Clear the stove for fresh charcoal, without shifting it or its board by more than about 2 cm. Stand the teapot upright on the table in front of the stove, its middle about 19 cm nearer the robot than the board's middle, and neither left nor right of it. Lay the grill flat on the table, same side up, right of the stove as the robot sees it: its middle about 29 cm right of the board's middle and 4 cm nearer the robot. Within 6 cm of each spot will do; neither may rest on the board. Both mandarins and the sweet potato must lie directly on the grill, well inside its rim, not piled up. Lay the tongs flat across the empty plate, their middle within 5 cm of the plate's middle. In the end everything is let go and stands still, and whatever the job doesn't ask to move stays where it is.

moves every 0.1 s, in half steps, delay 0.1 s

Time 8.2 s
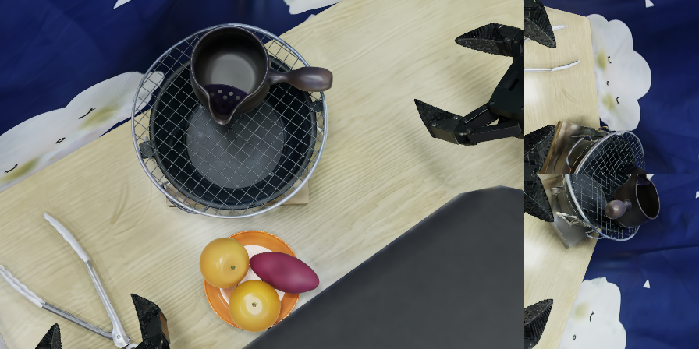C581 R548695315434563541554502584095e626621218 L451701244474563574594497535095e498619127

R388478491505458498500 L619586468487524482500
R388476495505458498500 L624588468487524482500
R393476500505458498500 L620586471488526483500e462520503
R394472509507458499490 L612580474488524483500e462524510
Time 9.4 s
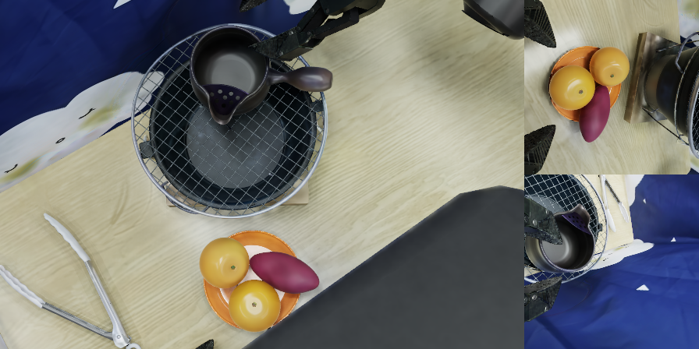C581 R494681324427566485475495597041e611632283 L496734232512576563598479506095e486624128

R490490515504498502495
hold
hold
hold
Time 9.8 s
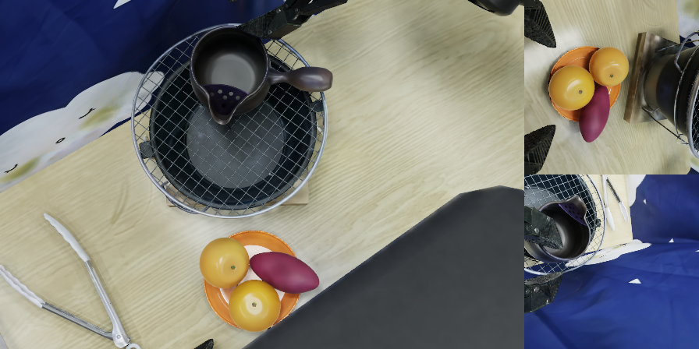C581 R492680326427566484472493596032e608632287 L496734232513576563598479506095e486625129

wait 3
R489516499 L503518517497504501500
R479530496 L507534535496508504500
R472540493 L508546551497506505500
R468544493 L512554556498504504500
R471540492 L509552545
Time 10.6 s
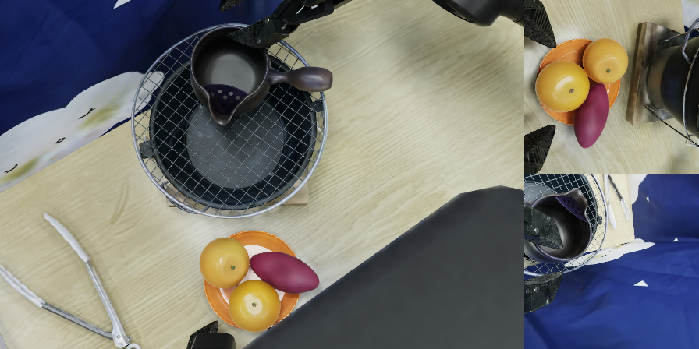C581 R488686326427566484472493596032e605634287 L498741238513578561598481502095e485632135

R474532494 L505542538e487538543
R485516499500500500467 L503524521500500500460e486520524
R496504500500500500467 L500508509502502501460
R501500503501500498476 L500502500500500500464
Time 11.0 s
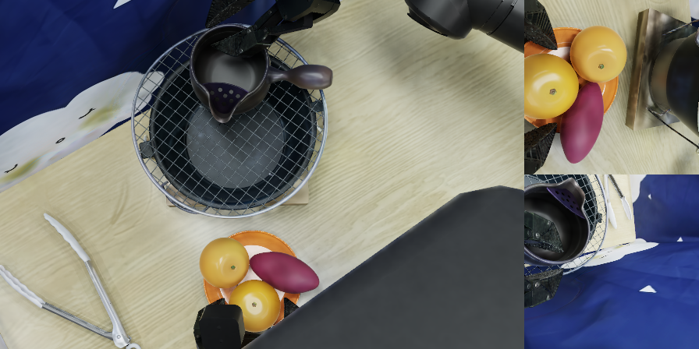C581 R484691324427566484472493596018e601637286 L499748245513578561598482502084e485638142

R501502503501500498489 L502502496500500500479
R501502503500500500489 L500500496498500499483
R504502502498500499489 L499500497498500499483
R504502502 L499500497500500500483
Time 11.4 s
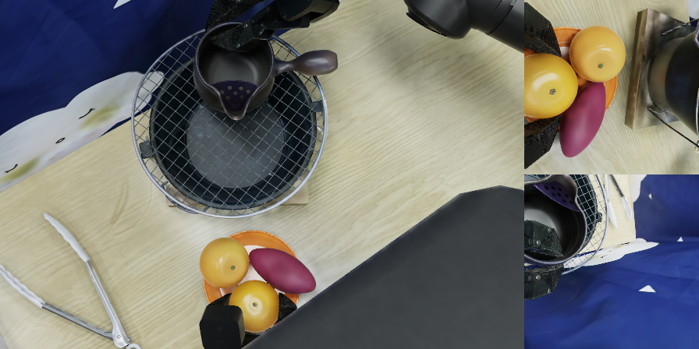C581 R484691324427566484472493596011e601636286 L499748244513578561598482501073e484638141

hold
hold
hold
hold
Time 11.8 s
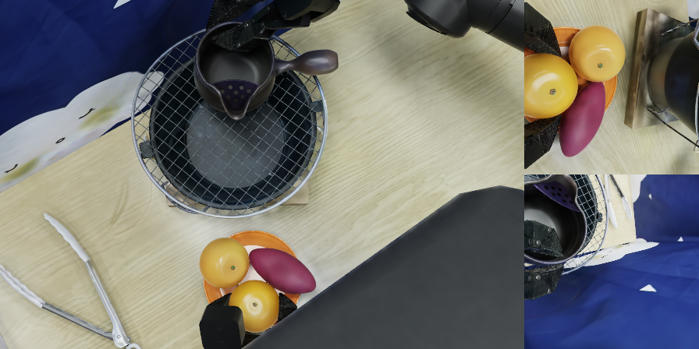C581 R484691325427566483472493596011e601636286 L499747244513578561598482501073e484638141

R510478494500504500490
R520458488500508500490
R537452463503524504490
R555462445503542504490
R568482418497550501490 Le484502501
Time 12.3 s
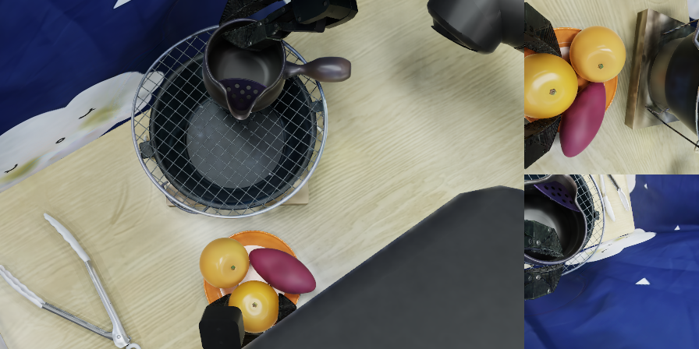C581 R490685323426567496487492599011e608636279 L499748244513578561598482501073e484638141

R569490416497552501490 Le480502499
R566490414496552503490 L498474495
R567490417496554504490 L496446491
R566490419497556505490 L487416498
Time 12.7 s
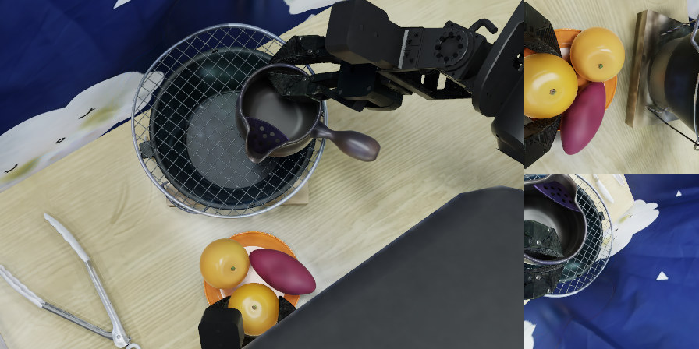C581 R505684310430567524525491596011e618637250 L498745243514578561598482501073e482637139

R568492418496556503490 L486404506503500499490
R567494413494554504490 L486388542509504496490
R566494414496554504490 L485382566512508495490
R573512418494556504490 L483374588513510496490
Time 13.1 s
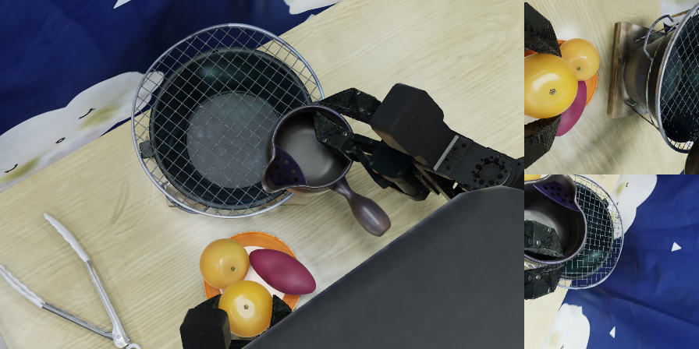C581 R519682297445566551561490578011e620626216 L496726246516577562598480499073e478632134

R578528416492556503490e507384403 L483374592516510495490
R583564428493548501490e508416448 L486376598516508495490
R578590439496538500490 L486380598515510496490
R567612464498524499490 L501390617519512494490
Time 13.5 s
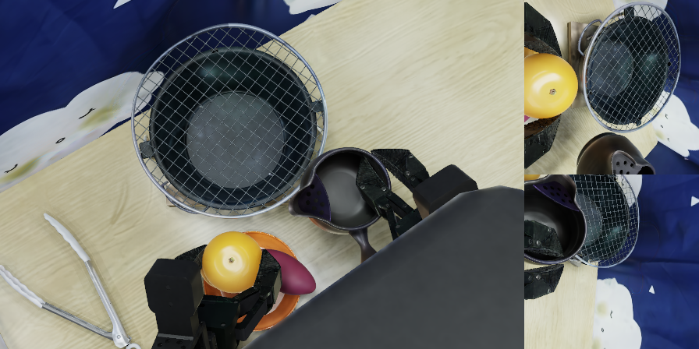C581 R535690284465566567585493551011e621608199 L493704262524571566597477491073e474638141

R553620484498512499490e506536528 L509406628521512495490
R545616505e518556554 L536448633519512494490
R533608514 L555482635517512493490
R521580515 L559514613514512494490
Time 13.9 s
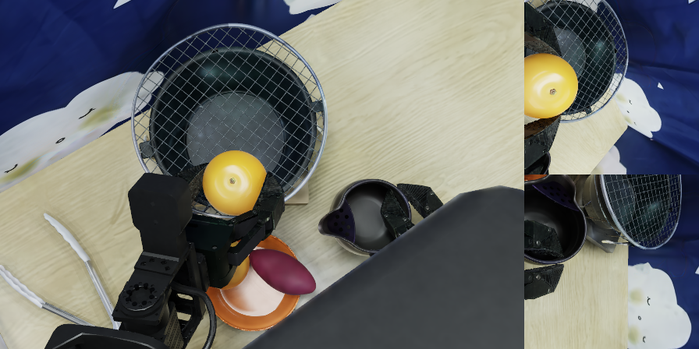C581 R546715279472568568589493544011e621613202 L496690287531562572595474481073e472649160

R516556513e506538541 L550524592512510495490
R503522513e517522542 L536542556505508498490
R495502511 L525542539e480506535
R489490508 L519548521e478502522
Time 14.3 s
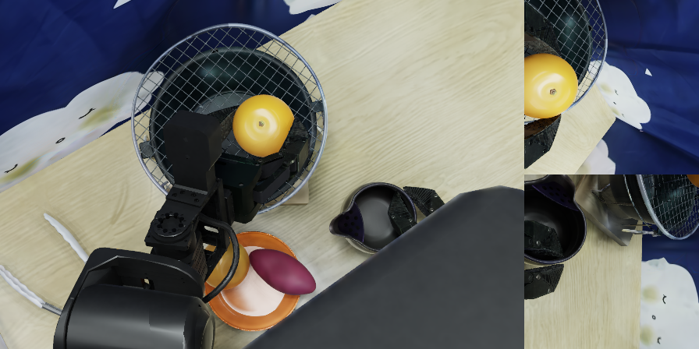C581 R550726280472568568589492544011e621619208 L504696303537556574593473474073e471653174

R492490507 L511548514
R493490505e512504520 L506530505500502500519
R493492505e512504520 L504508500500500500519
R493494505 L504502497498500499516
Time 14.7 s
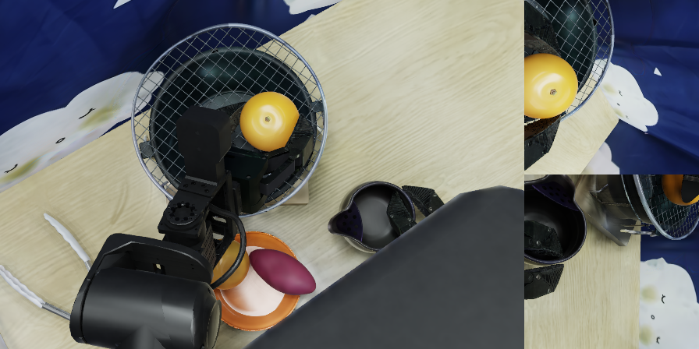C581 R550725280472568568589492544011e622619210 L506703306537556574593473473079e469653176

R496496503 L505498498500500500507
L504496500
L504496502
hold
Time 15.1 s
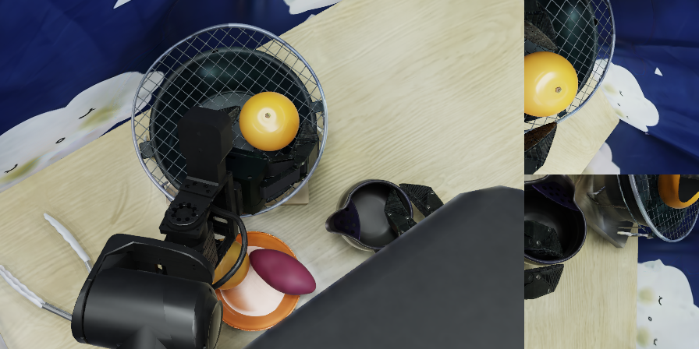C581 R549725281471567569589493544011e623620211 L506703306537556574593473474091e470653176

hold
hold
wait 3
L492476485
L486452470499498497500
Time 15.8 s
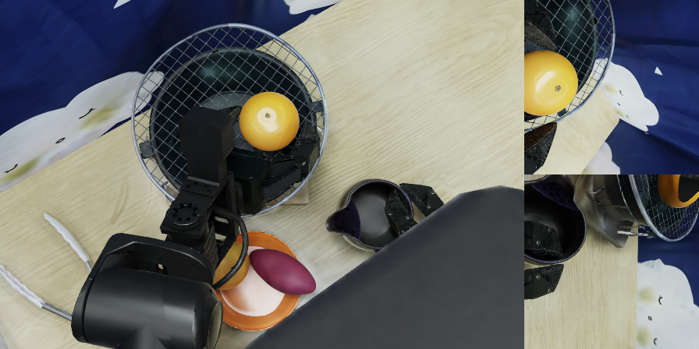C581 R549725281471567569589493544011e623620211 L506702305537556574593473473091e470653175

L473452435487482487500
L468462403476468477500
L473490390467458468500e581476415
L476514392464452464500e598470426
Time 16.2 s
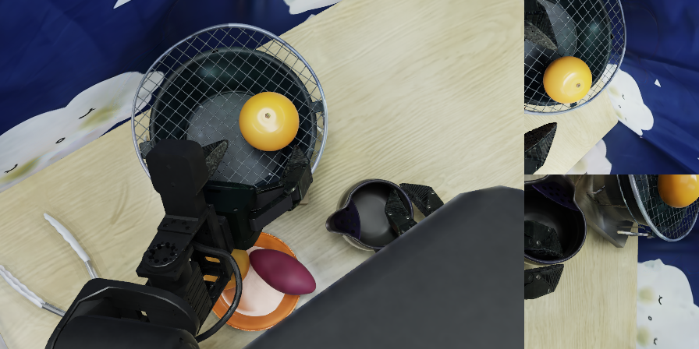C581 R549725281471567569589493544010e623620211 L502694291534560572591460491091e477650165

L484542398462450465500
L495556403461450462500
L506568409461450462495e586458463
L507576411460450464495e539462455
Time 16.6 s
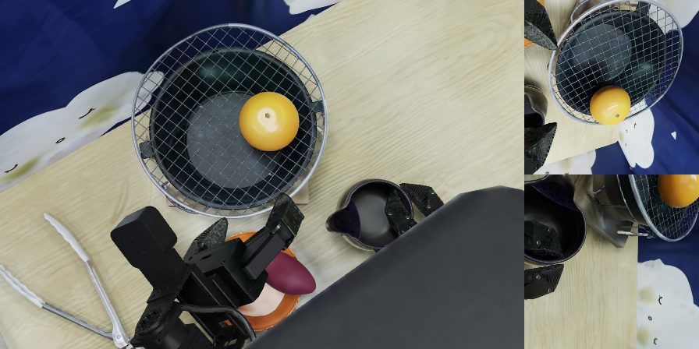C581 R549725281471567569589493544010e623620211 L500701273527570566574441533091e497644155

L512590410460452464492
L516594412460452464494
L522592417460452464493e510476471
L523590420462454465500e503484477
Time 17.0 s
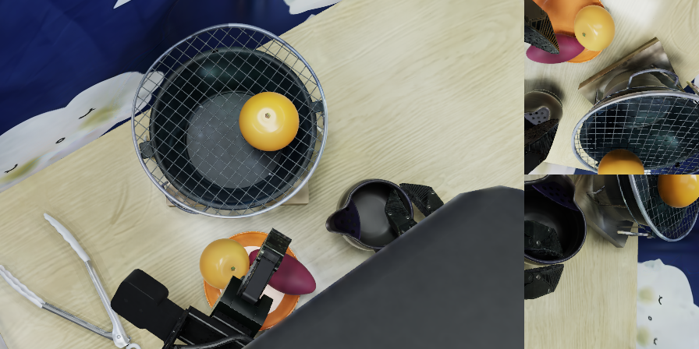C581 R549725281471567569589493544010e623620211 L502717257525580555539440570083e503638148

L522572435471468472500
L518552451479478480500
L505526476489486490500
L503512490495496497500e492498494
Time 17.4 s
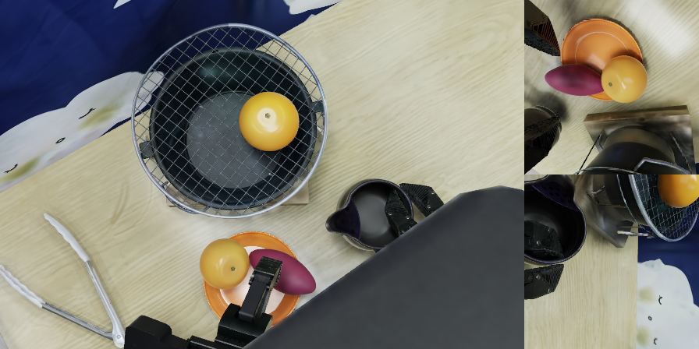C581 R549725281471567569589493544010e623620211 L505729246528584546513449585080e504636146

Le489500495
hold
hold
hold
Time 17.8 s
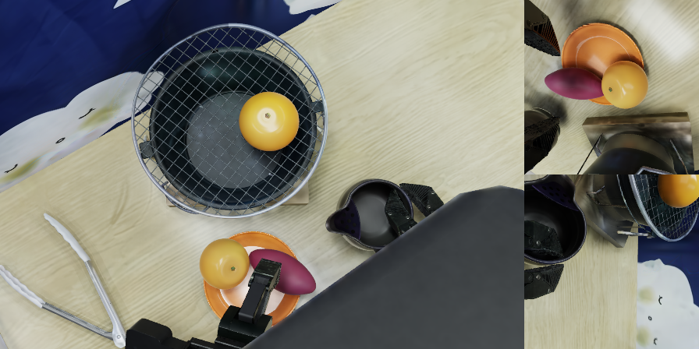C581 R549725281471567569589493544010e623620211 L506730246528585545512451586080e503636145

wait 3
L504516506504510506500
L506532514510522512500
L515550528508522511500e439534519
L519564534504514506500e441540533
L523560534503508504500
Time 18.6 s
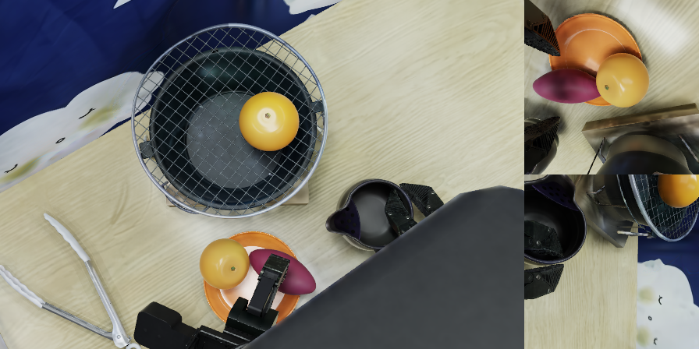C581 R549725281471567569589493544010e623620211 L507738249528585545524448582080e497640148

L519550530
L512526520500502500460e480516521
L504506511500500500460e479508505
L497502501500502500462
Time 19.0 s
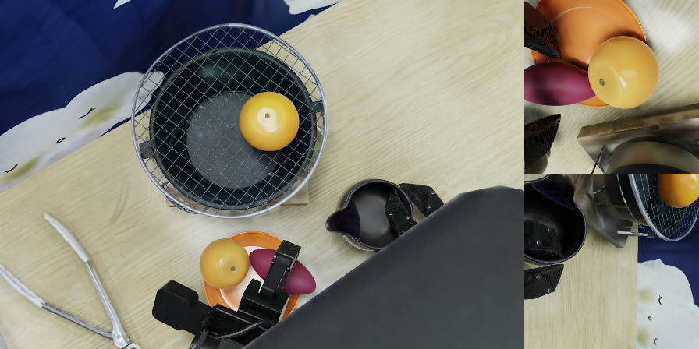C581 R549725281471567569589493544010e623620211 L510746254528585545526448581065e492645153

L501502498500500500480
L501502498500500500480
L501502498500500500481
hold
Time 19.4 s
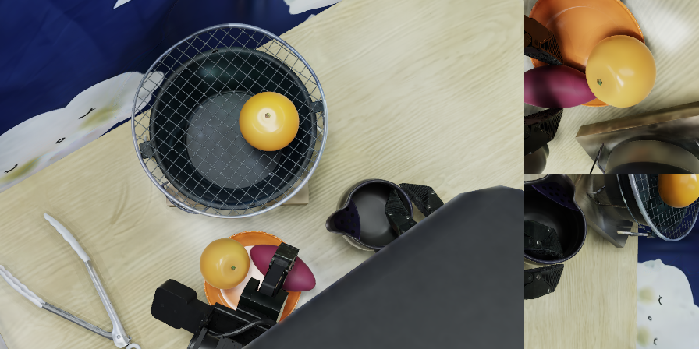C581 R549725281471567569589493544010e623620211 L510745254528585545526448581055e491645153

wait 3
L497474501
L493446505
L482412513503500504490
Re510502516 L472398515504500506490e462486465
Re511502519 L457380510504502511490e446482457
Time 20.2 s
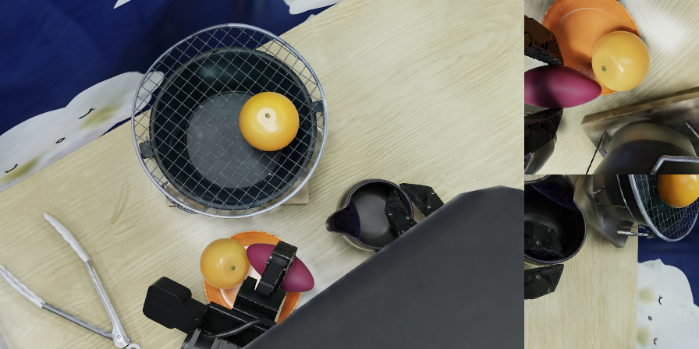C581 R549725281472567569590493544010e623620211 L508734254527586544527449582055e490643150

L444370501504508518490
L439360510506508519490
L433362513505506521490
R480512490 L435378550507506526490
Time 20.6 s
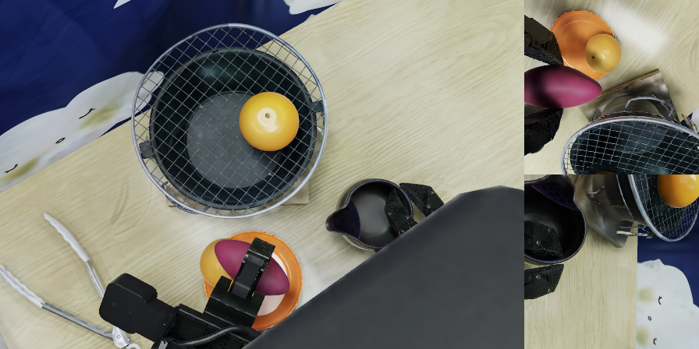C581 R549725281471567569589493544010e624621213 L497710254518588543537453580055e482640145

R461520480 L438394578508508529490
R441528475 L456428623509508527490e458564618
R437532473e462544510 L468458647509508527490e457564647
R449528481e472538520 L480488642506508523490
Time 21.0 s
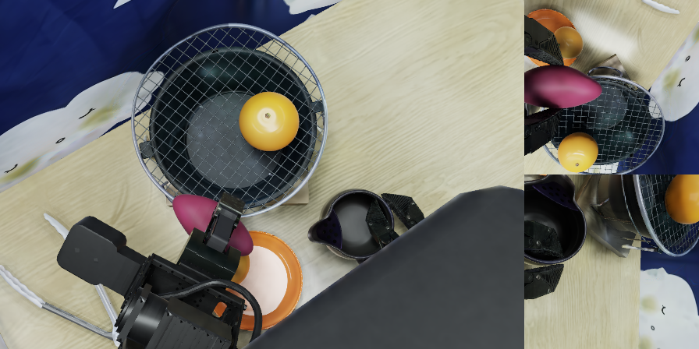C581 R542729277472567569589492544010e619625212 L485695269503590544549461578055e476648157

R460520491 L486500625506506519490
R473518495 L491520585505504512490e467512578
R476520495 L496532556504504504490e461504545
R486512497502500501518e496518525 L494542530
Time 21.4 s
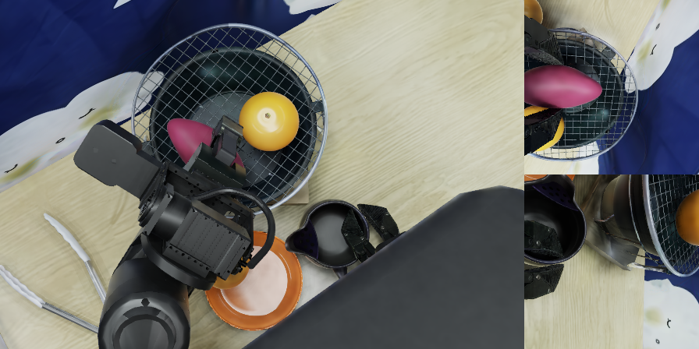C581 R535734274471567568589493544010e614631214 L483698290494588546556464575055e472654178

R494504499502500501518e509512531 L497542523
R500504500500496500516 L501524512500500500517
R503504499498498499507 L504504506500500500517e488498505
R504502497 L503496504500500500515e487498503
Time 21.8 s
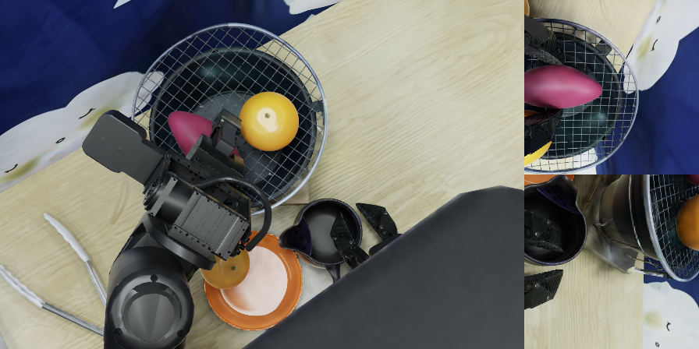C581 R533734274470566569589494544026e614633218 L482705293494588546557465575060e469654181

R504502497 L499496502502500501507
R504504497 L502496501
R503502499 L502496501
L501494503
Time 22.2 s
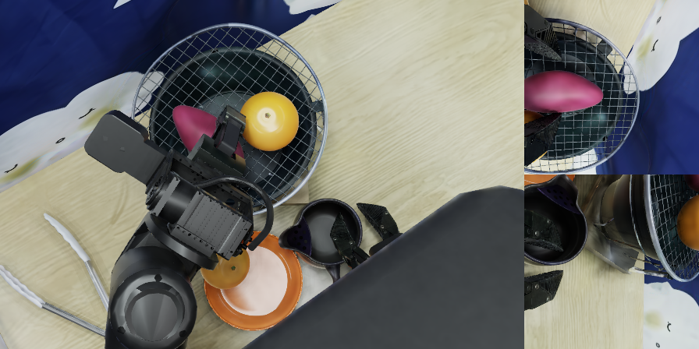C581 R533735274470566569589494545027e614633218 L482705293493588546557465575071e468654181

L501496503
hold
hold
L501476494
L502454487
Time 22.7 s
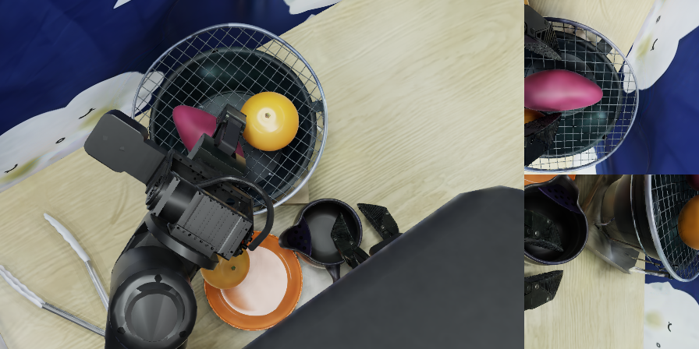C581 R533735274471567569589493545027e614633218 L482704293493588547557465575071e468653181

L505426485502504505510
L504408484505506512510e477496502
Re506506519 L510418494508510515521e474496507
Re507506521 L509438500509512518516
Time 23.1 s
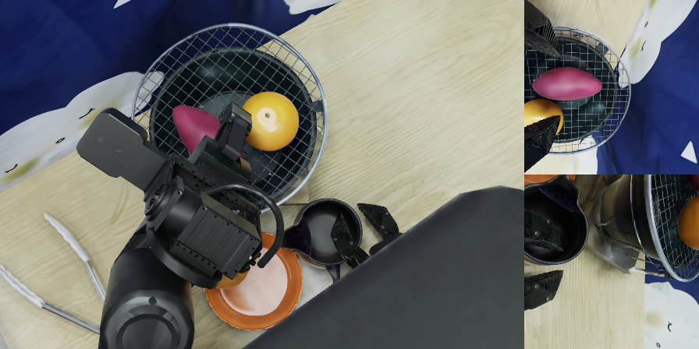C581 R533735274471567568589493544027e614633218 L483689290490587548560467572080e466653181

R496500503 L506470501505508512511
L502490501502502505505
hold
hold
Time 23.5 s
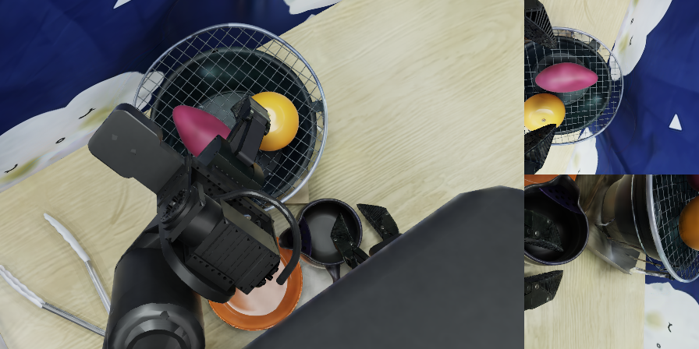C581 R533735274471567568589493545027e615633220 L484683291487585552566469569093e464653182

hold
hold
hold
hold
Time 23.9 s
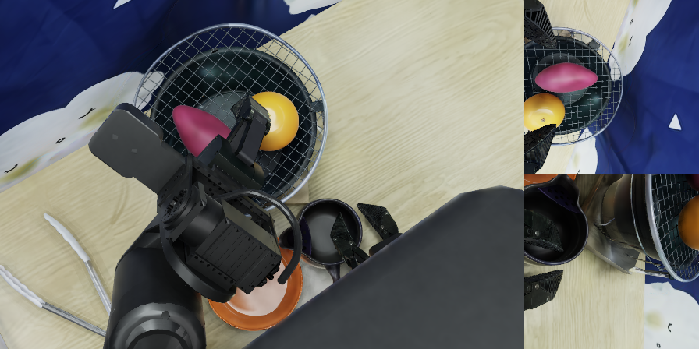C581 R533735274471567568589493545027e615633221 L484683291486585552566469569093e464653182

hold
L497504501e501500498
L489510504502496501500e503500495
L474520507504490502500e504500488
L461532507505486503500e505500480
L447542507506484505500e508498475
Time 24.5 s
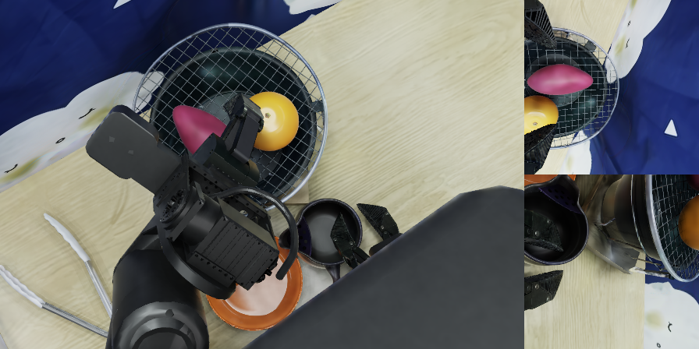C581 R533735274471567568589493545027e615633221 L481686292483583553563468571093e465653180

L436550503507482508500e511498470
L424554500510480512500e513496466
L414556493512482517500e513494462
L409556485512484522500e514494458
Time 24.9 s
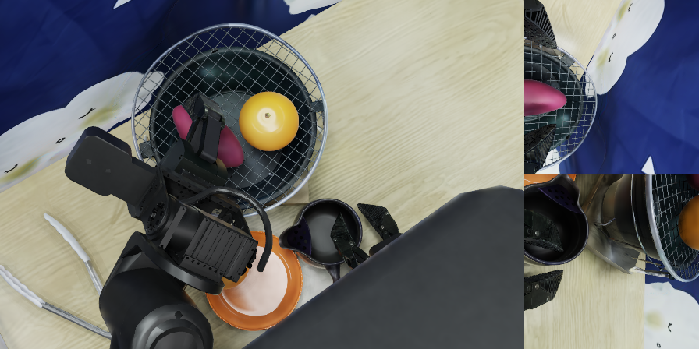C581 R533735274471567568589493545027e615633221 L467694294470577557557467575093e467652175

L406554477512488526500e515492456
L410550470512494530500e516490454
L416546462510500534500e515488452
L430540458509508536500e516486450
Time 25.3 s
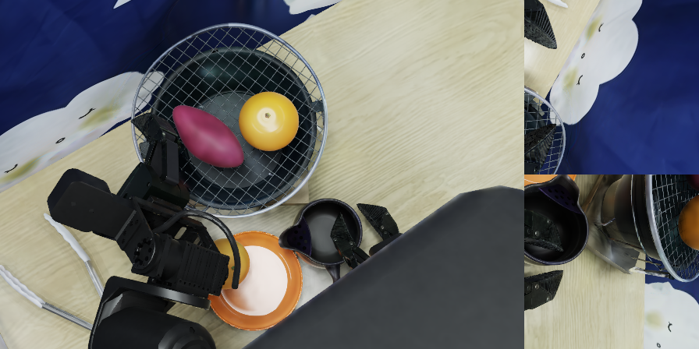C581 R533735274471567568589493545027e615633221 L448702292451562562559471575093e470651166

L448534456507518539500e516482450
L471534452504524540500e516480450
L495536448499532538500e516478450
L521540446495540536500e516476450
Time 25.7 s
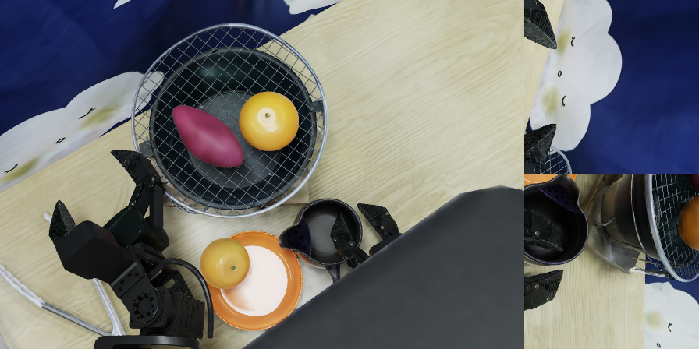C581 R533735274471567568589493545027e615633221 L440707285447542574576486563093e473648157

L542544443493544532500e514476454
L566556437488548528500e514476455
L582560431486552524500e512474459
L592566421483552521500e511474461
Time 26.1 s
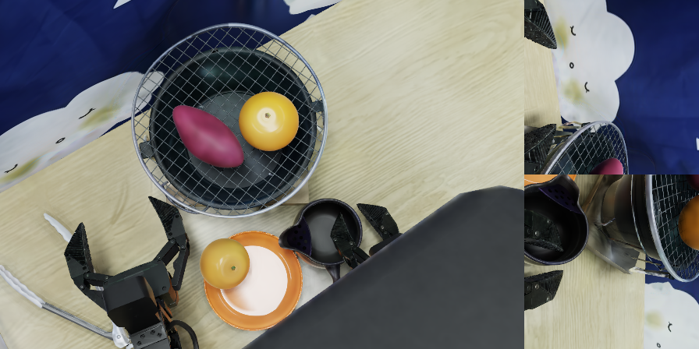C581 R533735274471567568589493545027e615633221 L451715275466535587594508533093e476643148

L597568415483550516500e509476464
L597568410483548512500e509478469
L591562409482544509500e507480472
L577554414481538506500e505480476
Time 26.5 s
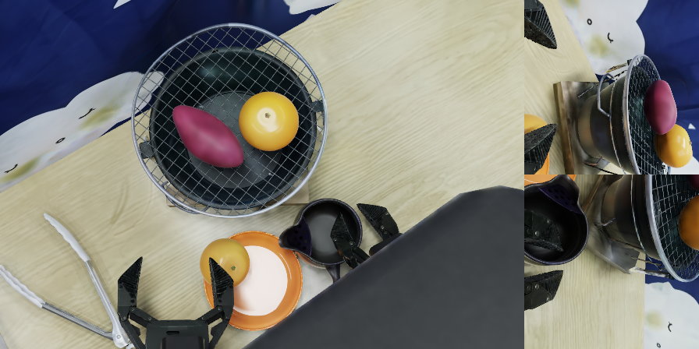C581 R533735274471567568589493545027e615633221 L472728260495543590598520496093e478639142

L565544425485530504500e503484481
L545532442490522502500e502490487
L528518463493514501500e502494492
L506506483e500496496
